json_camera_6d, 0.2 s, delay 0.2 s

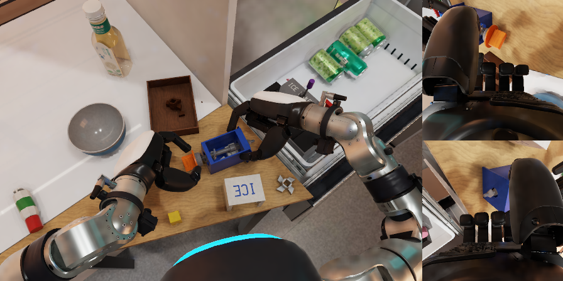R 60 -1 620, -86 48 19, -39 -84 38, 53, tips -66 65 189, -70 136 195, -56 85 122, -74 95 117, -93 101 109. L -42 36 583, 74 -8 67, 41 84 -35, 36, tips -25 -67 197, -26 -124 203, -29 -83 134, -49 -88 131, -70 -93 128. Camera 630, 0 -41 -91
{"right": {"position": [0.060, -0.001, 0.620], "rotation": [-0.342, -0.257, -0.904, -0.385, -0.839, 0.385], "gripper": 0.053, "thumb": [-0.066, 0.065, 0.189], "index": [-0.070, 0.136, 0.195], "middle": [-0.056, 0.085, 0.122], "ring": [-0.074, 0.095, 0.117], "little": [-0.093, 0.101, 0.109]}, "left": {"position": [-0.042, 0.036, 0.583], "rotation": [0.533, -0.537, -0.654, 0.412, 0.840, -0.353], "gripper": 0.036, "thumb": [-0.025, -0.067, 0.197], "index": [-0.026, -0.124, 0.203], "middle": [-0.029, -0.083, 0.134], "ring": [-0.049, -0.088, 0.131], "little": [-0.070, -0.093, 0.128]}}

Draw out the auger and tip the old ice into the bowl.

{"right": {"position": [0.060, -0.001, 0.620], "rotation": [-0.342, -0.257, -0.904, -0.386, -0.839, 0.385], "gripper": 0.038, "thumb": [-0.066, 0.065, 0.189], "index": [-0.070, 0.136, 0.195], "middle": [-0.056, 0.085, 0.122], "ring": [-0.074, 0.095, 0.117], "little": [-0.093, 0.101, 0.109]}, "left": {"position": [-0.055, 0.043, 0.617], "rotation": [0.511, -0.503, -0.697, 0.322, 0.864, -0.388], "gripper": 0.047, "thumb": [-0.025, -0.066, 0.198], "index": [-0.026, -0.127, 0.204], "middle": [-0.029, -0.083, 0.134], "ring": [-0.049, -0.088, 0.131], "little": [-0.070, -0.093, 0.128]}}
